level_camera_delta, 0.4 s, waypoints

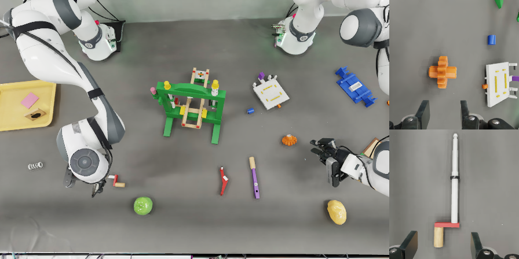R -395 916 122, -25 97 3, 8 -1 100, 60. L 453 946 241, -42 70 58, -31 -71 63, 36. Camera 1061, -4 95 32, 100 4 0

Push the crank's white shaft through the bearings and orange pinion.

R500503498500499501501 L495508490497504508501
